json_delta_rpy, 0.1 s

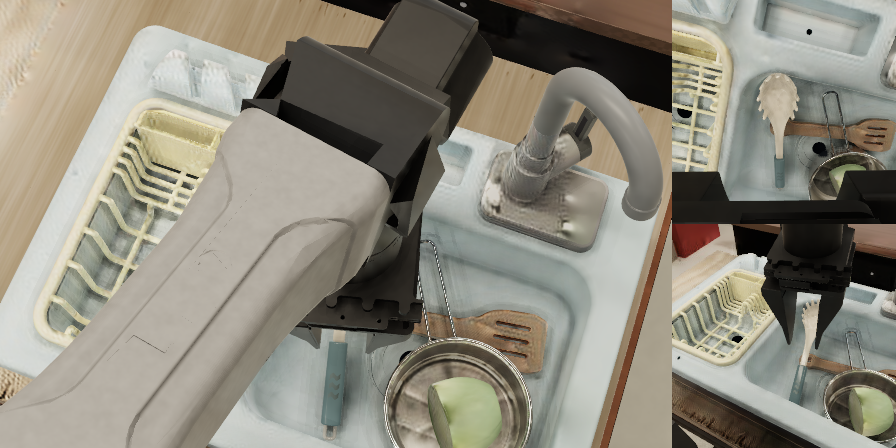R 203 -47 121, 8 2 -100, 25 -97 0, 29. Camera 53 -97 767, 32 12 -94, 34 -94 0

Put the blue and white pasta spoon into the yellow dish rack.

{"arm": {"position": {"x": 0.5, "y": 1.6, "z": -6.7}, "rotation": {"roll": 0.3, "pitch": -0.4, "yaw": -0.1}, "grip": 0.40}}
